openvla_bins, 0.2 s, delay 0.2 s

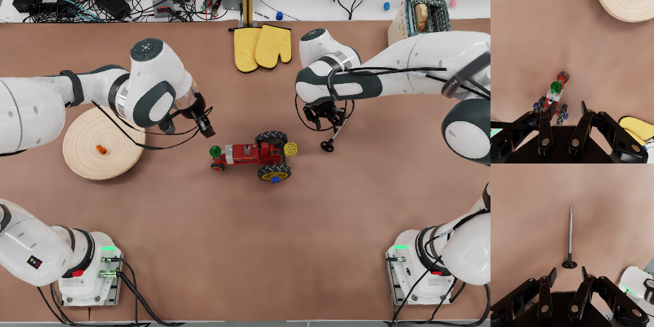R 286 -120 1060, 31 64 70, 79 22 -56, 60. L -114 -115 932, 23 33 91, -40 -82 40, 60. Camera 1045, -1 -36 -93

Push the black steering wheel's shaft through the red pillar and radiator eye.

128 127 128 128 128 128 171 128 128 128 128 128 128 170
